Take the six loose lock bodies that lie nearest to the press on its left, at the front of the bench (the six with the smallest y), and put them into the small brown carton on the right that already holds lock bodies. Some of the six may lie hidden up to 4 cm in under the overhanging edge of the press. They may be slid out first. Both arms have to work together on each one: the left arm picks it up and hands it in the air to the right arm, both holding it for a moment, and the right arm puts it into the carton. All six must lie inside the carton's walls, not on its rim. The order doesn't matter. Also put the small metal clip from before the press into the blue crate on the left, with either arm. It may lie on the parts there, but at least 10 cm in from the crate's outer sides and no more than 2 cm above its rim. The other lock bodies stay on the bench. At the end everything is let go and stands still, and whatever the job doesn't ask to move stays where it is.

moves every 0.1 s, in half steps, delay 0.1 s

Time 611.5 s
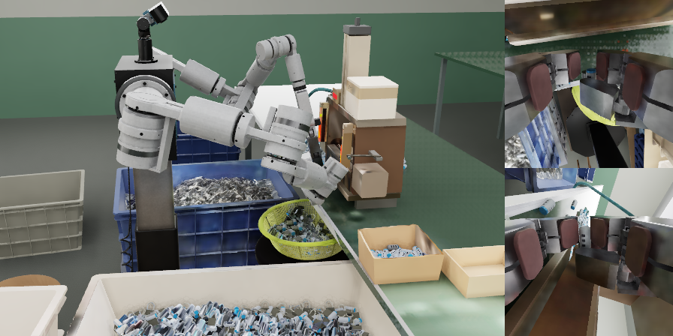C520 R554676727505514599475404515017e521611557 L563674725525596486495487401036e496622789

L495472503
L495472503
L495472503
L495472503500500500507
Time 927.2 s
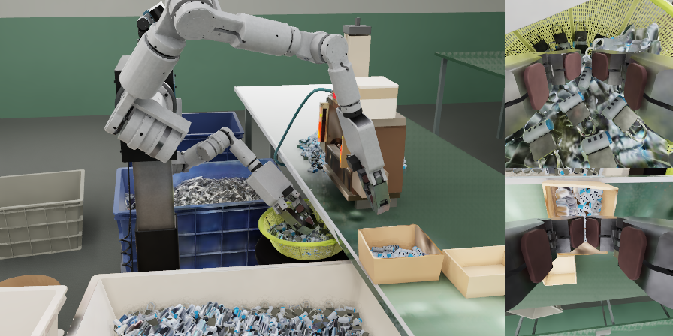C520 R587653578533594513484491598017e474528541 L556719682567566467455502411018e431688768

L498504500
hold
L500504500
L500504500
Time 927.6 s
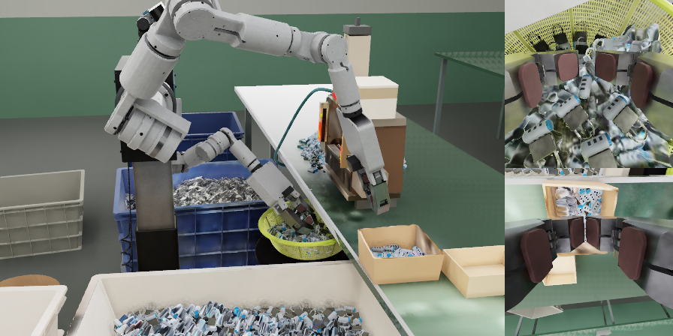C520 R587653578533594513484491598017e474528541 L556719682568566468455502411015e431688768

L500504500
L500504500e491500491
L500504500e491500491
L498504500
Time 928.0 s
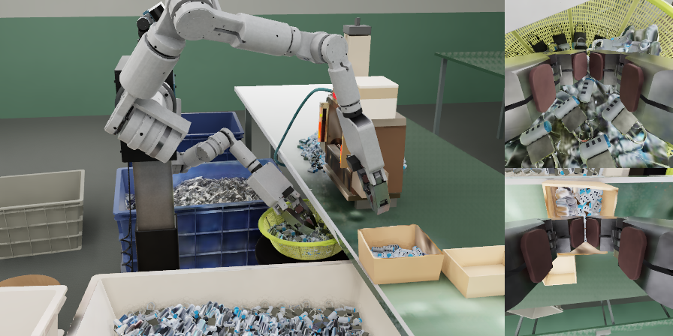C520 R587653578533594513484491598017e474528541 L556719681568566467455502411017e430688767

hold
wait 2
L500498502
L500494502
L496484501
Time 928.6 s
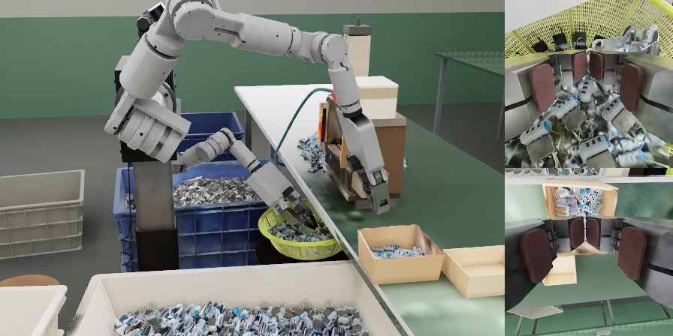C520 R587653578533594513484491598017e474528541 L556719682568566467455502411017e429688767

L492476503
L492476503
L496488499
hold
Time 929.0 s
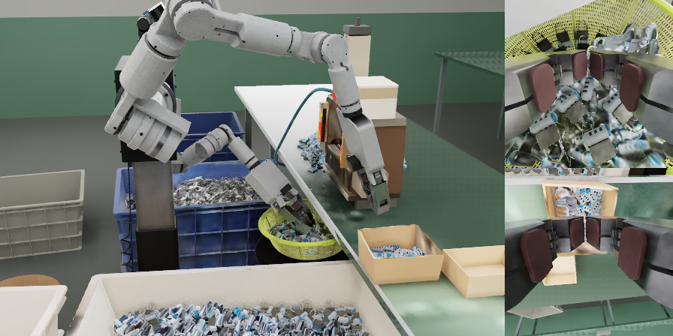C520 R587653578533594513484491598017e474528541 L554717683567567468455502411017e430688766

hold
hold
L495498503503500507521
L492496503504500511521
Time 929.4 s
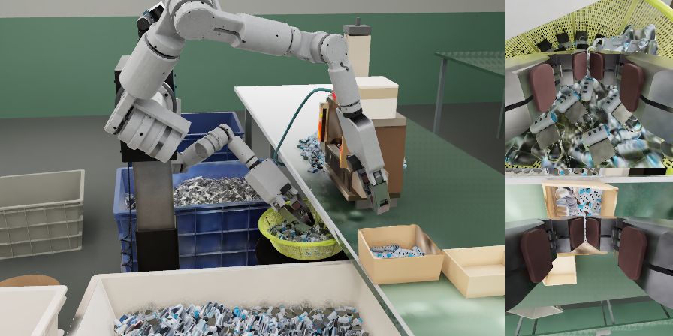C520 R587653578533594513484491598017e474528541 L553718683566568469455502411025e430687766

L494492501505500509506
L496492501505500509500
L496492499503500508500e537486493
L498494500e529492508
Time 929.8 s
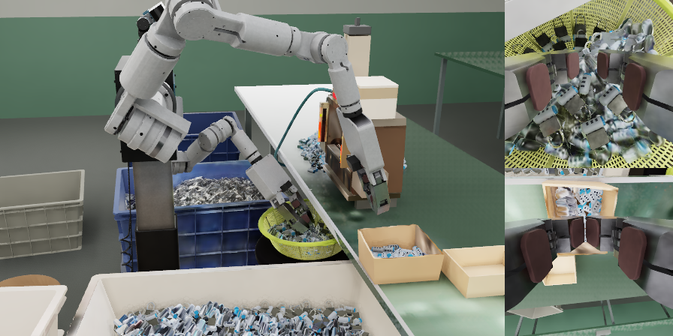C520 R587653578533594513484491598017e474528541 L551716683561574470455502411034e436684761

L501496504503500505506
L497498504505500507500
L498492500503500507500
L496494499503500507500e536484501
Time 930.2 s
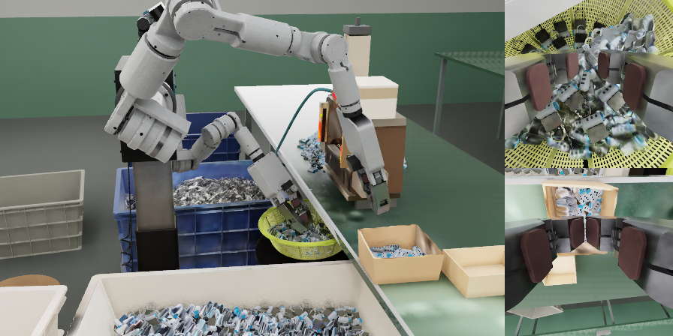C520 R587653578533594513484491598017e474528541 L550716684557577473455502411036e441682760

L498496500503500507505e539484508
L502494502503500505505
L500496502503500505500
L498496500503500507500
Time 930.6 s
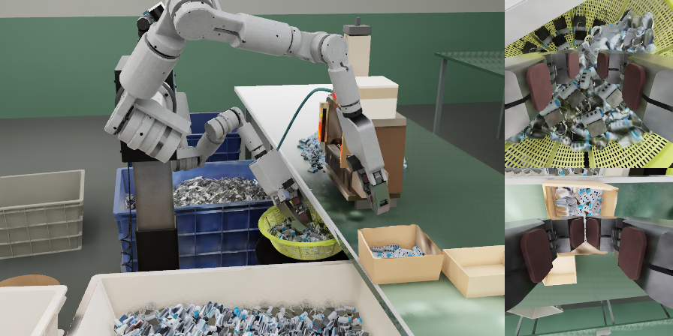C520 R587653578533594513484491598017e474528541 L549715684554580474454502411034e448679759

L498496502504500511508e546474501
L498496502504500511500e556468506
L503494505507500509500
L501496504505500509500
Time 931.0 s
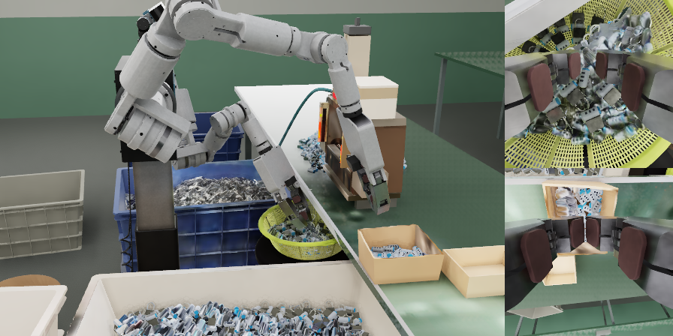C520 R587653578533594513484491598017e474528541 L549715684547585477454502411034e457673758

L500494500506500513506
L500498502510500518500
L507494505508500511500
L507494505503500505507
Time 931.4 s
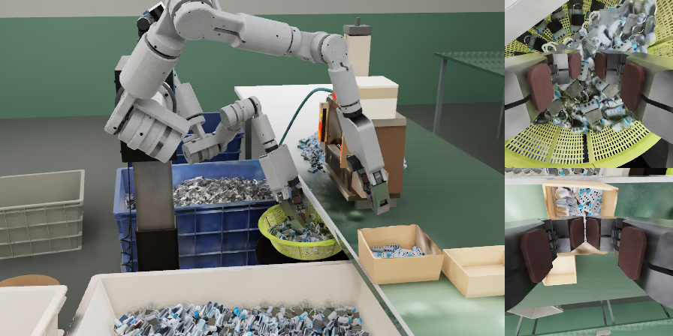C520 R587653578533594513484491598017e474528541 L548715684538591482453501412034e467665759

L508496503
hold
hold
L500500500500500500508
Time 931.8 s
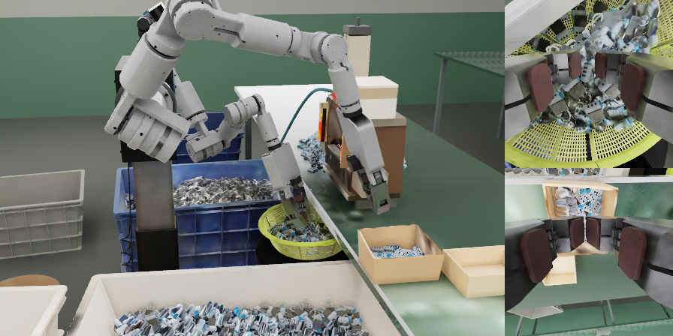C520 R587653578533594513484491598017e474528541 L548715685536592483454501411035e470662759

hold
hold
hold
L500500500500500500507
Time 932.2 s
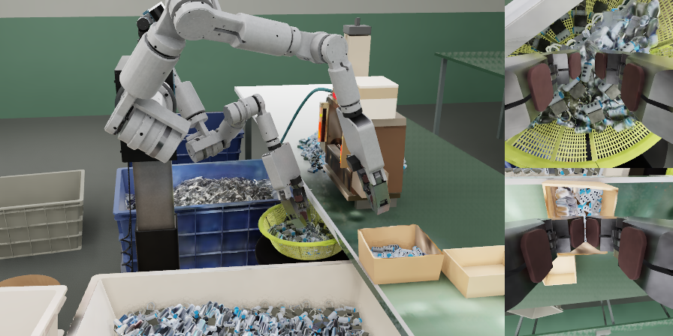C520 R587653578533594513484491598017e474528541 L548715685536592483454501411035e470662759

hold
hold
hold
L500500500500500500506
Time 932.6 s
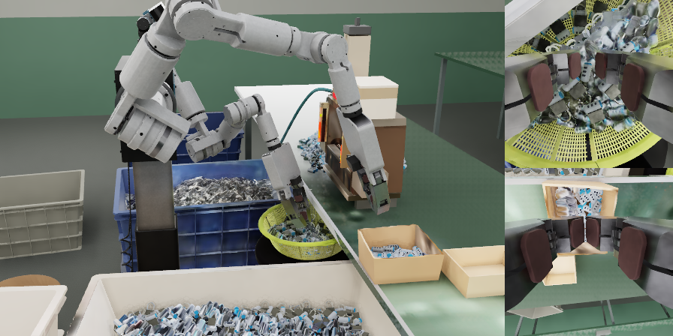C520 R587653578533594513484491598017e474528541 L548715685536592483454501411035e470662759

hold
hold
hold
L500500500500498500506
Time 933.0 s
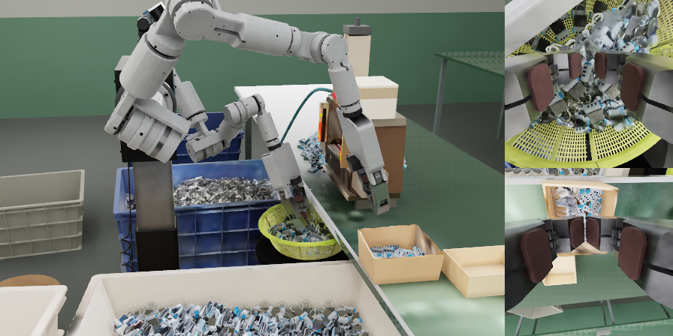C520 R587653578533594513484491598017e474528541 L548715685536592483454501411035e470662759

hold
hold
hold
L500500500500500500509
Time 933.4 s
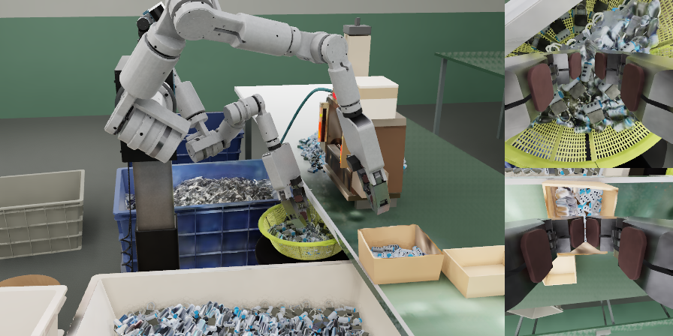C520 R587653578533594513484491598017e474528541 L548715685536592483454501411035e470662759

hold
hold
L500500500500500500506
hold
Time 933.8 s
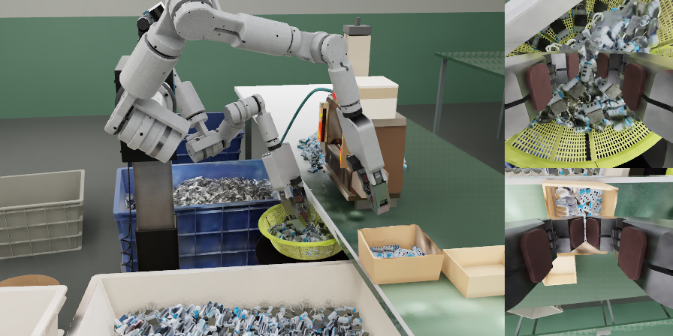C520 R587653578533594513484491598017e474528541 L548715685536592483454501411039e470662759

hold
hold
L500500500500500500506
L500500500500500500505
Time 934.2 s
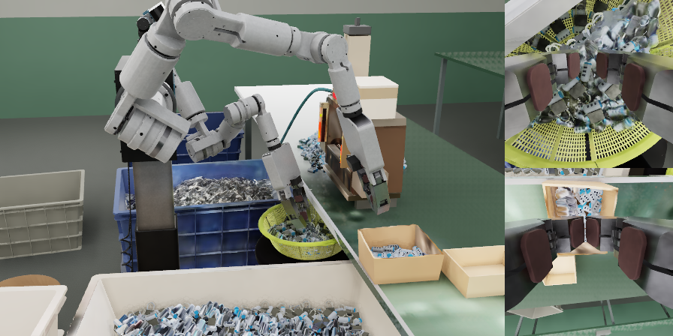C520 R587653578533594513484491598017e474528541 L548715685536592483454501411038e470662759

hold
hold
L500498500500500500505
hold
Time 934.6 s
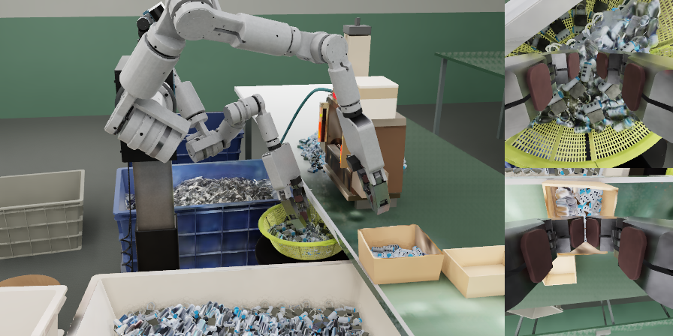C520 R587653578533594513484491598017e474528541 L548715685536592483454501411038e470662759

hold
hold
L500500500500500500507
hold
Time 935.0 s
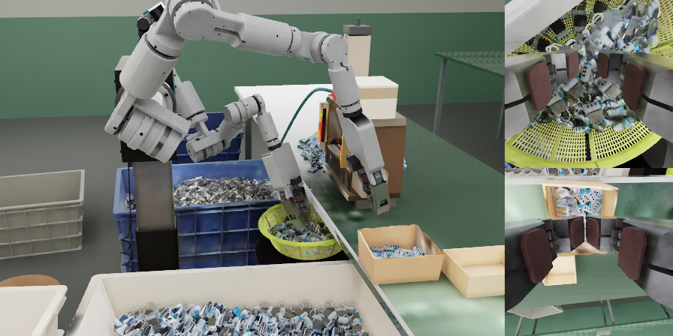C520 R587653578533594513484491598017e474528541 L548715685536592483454501411039e470662759

hold
hold
L500500500500500500508
hold
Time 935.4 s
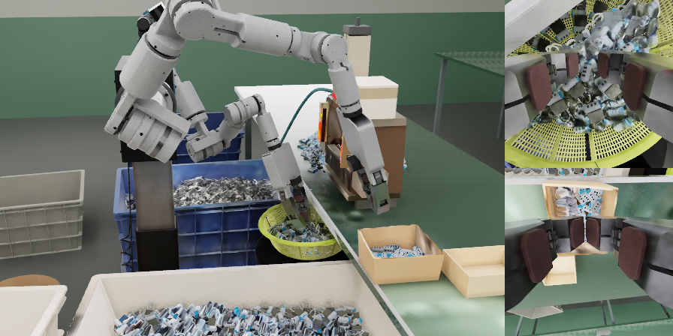C520 R587653578533594513484491598017e474528541 L548715685536592483454501411040e470662759

hold
hold
L500500500500500500508
hold
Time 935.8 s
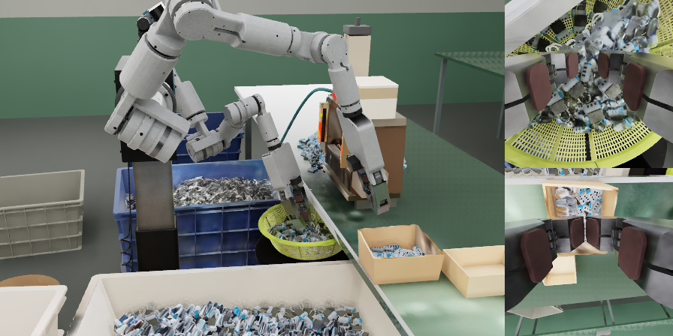C520 R587653578533594513484491598017e474528541 L548715685536592483454501411040e470662759

hold
hold
L500500500500500500505
hold
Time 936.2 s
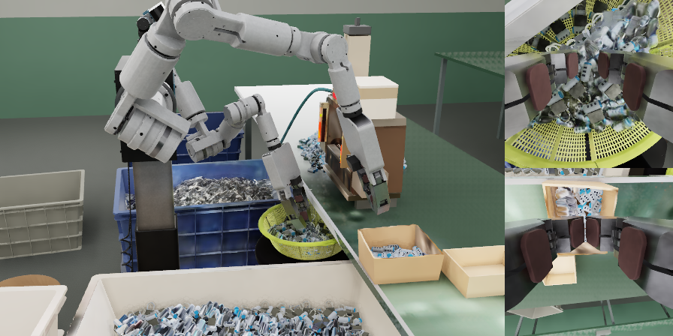C520 R587653578533594513484491598017e474528541 L548715685536592483454501411040e470662759

hold
hold
L500500500500500500506
hold
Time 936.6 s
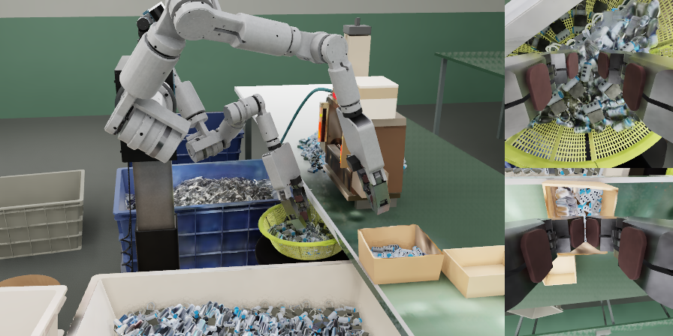C520 R587653578533594513484491598017e474528541 L548715685536592483454501411040e470662759

hold
hold
L500500500500500500507
hold
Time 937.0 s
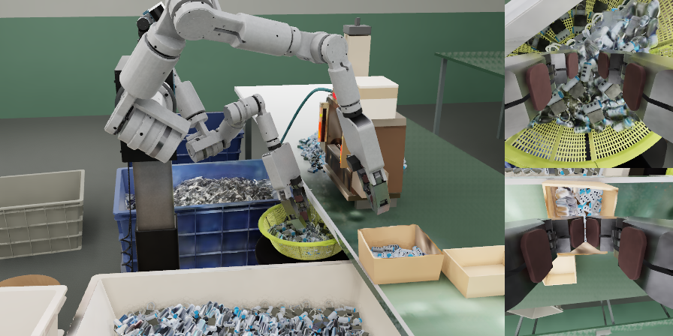C520 R587653578533594513484491598017e474528541 L548715685536592483454501411039e470662759

hold
L500500500500500500506
hold
hold
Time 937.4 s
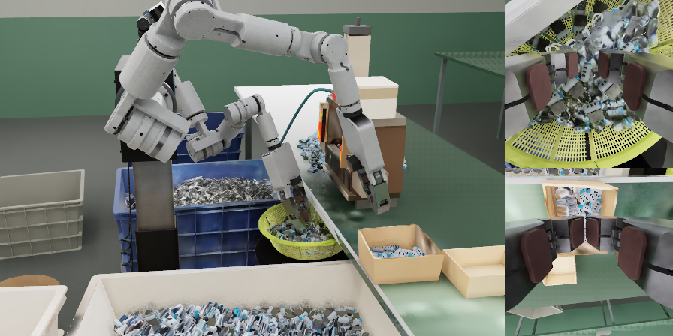C520 R587653578533594513484491598017e474528541 L548715685536592483454501411040e470662759

hold
hold
L500500500500500500507
hold
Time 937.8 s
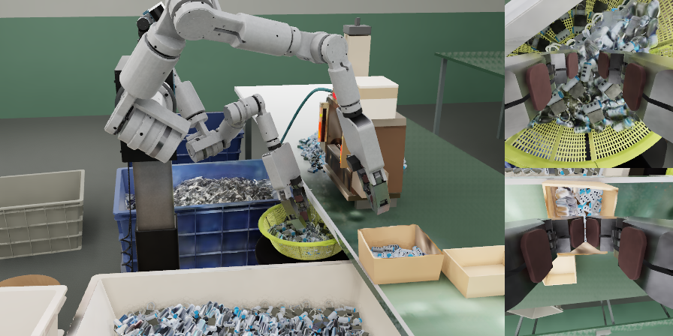C520 R587653578533594513484491598017e474528541 L548715685536592483454501411040e470662759

hold
L500500500500500500505
hold
hold
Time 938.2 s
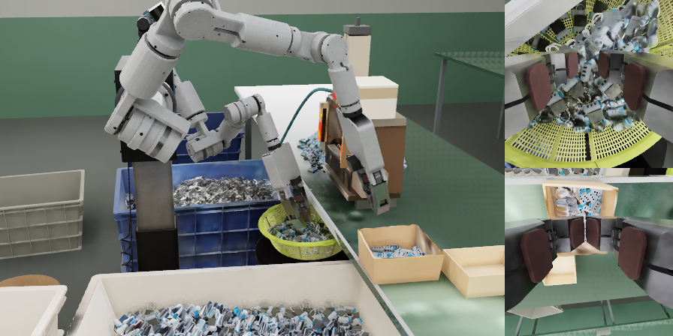C520 R587653578533594513484491598017e474528541 L548715685536592483454501411040e470662759

hold
L500500500500500500505
hold
hold
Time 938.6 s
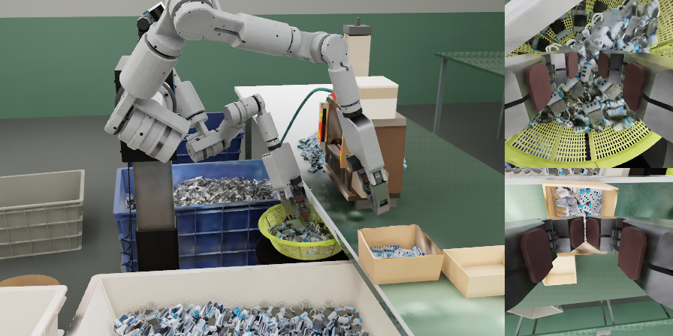C520 R587653578533594513484491598017e474528541 L548715685536592483454501411039e470662759

hold
L500500500500500500506
hold
hold
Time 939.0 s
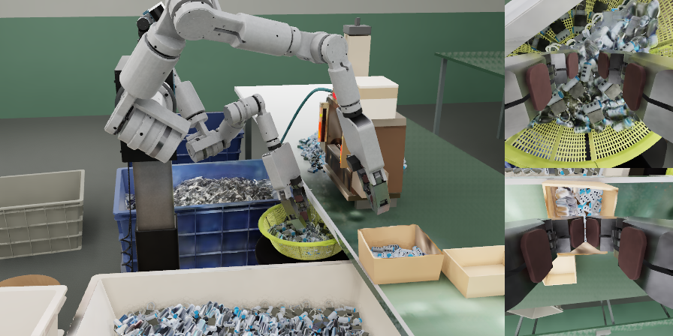C520 R587653578533594513484491598017e474528541 L548715685536592483454501411039e470662759

hold
L500500500500500500508
hold
hold
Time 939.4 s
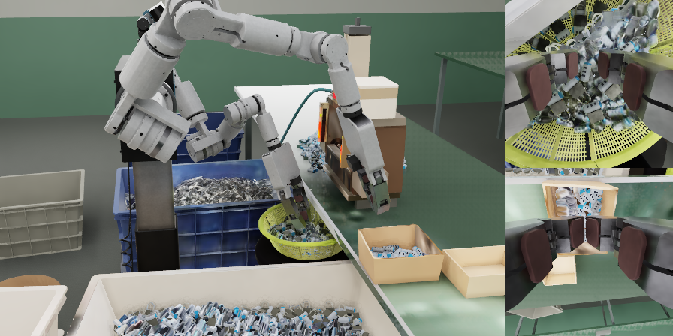C520 R587653578533594513484491598017e474528541 L548715685536592483454501411039e470662759

hold
L500500500500500500506
L500512502
L502522502
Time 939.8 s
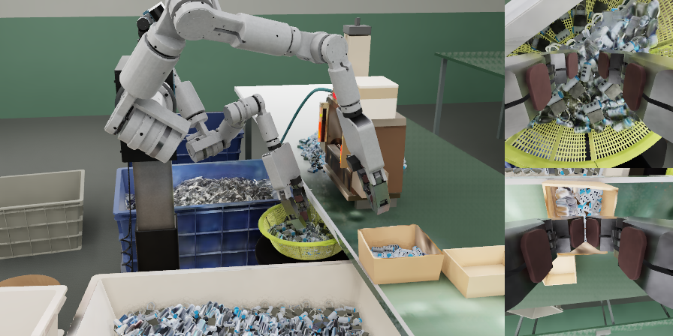C520 R587653578533594513484491598017e474528541 L548715685536592482454501411039e470662759

L502524502
L500520502500500500506e507502523
L500514500e511498524
L499514504
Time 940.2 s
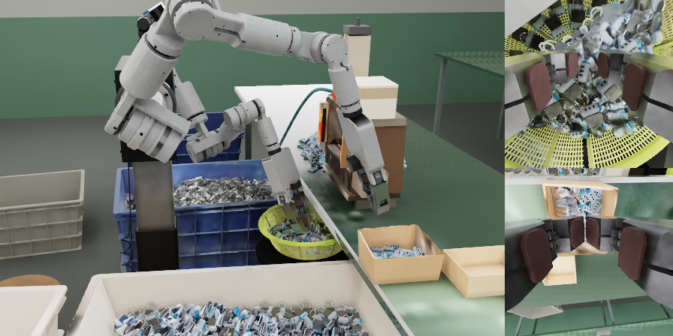C520 R587653578533594513484491598017e474528541 L548719684536592482454500411039e470663762

L502508502500500500492
L500506500
L500504500500500500496
L500502500500500500492
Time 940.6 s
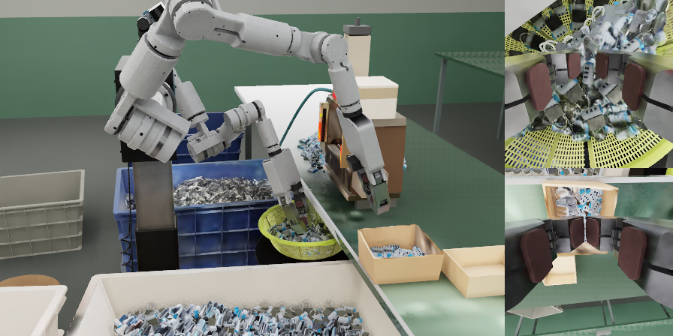C520 R587653578533594513484491598017e474528541 L549720684537591482454501411026e471663763

L498502500
L498504500
L500504500
L500504500e507498509
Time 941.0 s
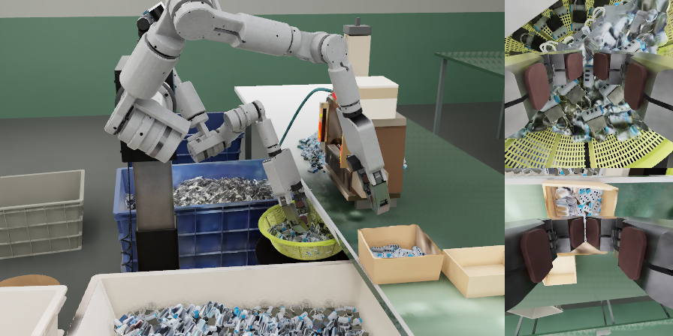C520 R587653578533594513484491598017e474528541 L549720685537591482454501411018e471663763

L500506500e505498509
L502506502
L500506502
L498506502
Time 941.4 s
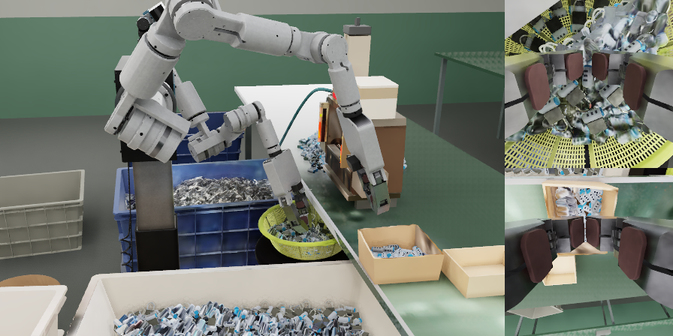C520 R587653578533594513484491598017e474528541 L550720684537591482454501411017e471663764

L498506500
L500506500
hold
hold
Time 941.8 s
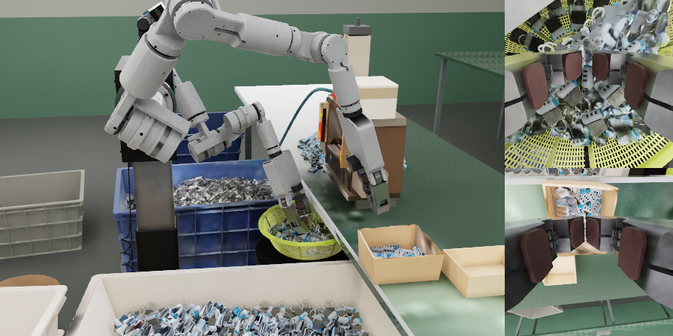C520 R587653578533594513484491598017e474528541 L550721684537591481454501411017e471663764

L498494502
L498486502
L498480502
L498474502
L498472500
